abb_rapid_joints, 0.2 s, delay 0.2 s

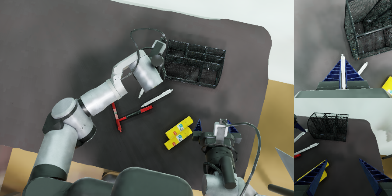R joints 24 -13 8 -134 -13 49 -94, 335 -216 90, 79 14 -60, 18 -98 1, 103. L joints -57 18 -39 -66 34 79 59, 486 51 51, 30 -8 -95, -24 -97 0, 13. Camera 191 5 1278, 15 3 -99, 22 -98 0
T_ROB_R: MoveAbsJ [24.1,-12.8,7.8,-134.0,-12.7,49.1,-94.5], vmax, fine, tool0;
T_ROB_R: g_MoveTo 103.4;
T_ROB_L: MoveAbsJ [-57.2,17.7,-39.3,-66.4,34.1,79.4,58.5], vmax, fine, tool0;
T_ROB_L: g_MoveTo 13.0;

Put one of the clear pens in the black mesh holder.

T_ROB_L: MoveAbsJ [-55.0,20.3,-39.4,-77.8,30.4,81.5,51.8], vmax, fine, tool0;
T_ROB_L: g_MoveTo 0.0;
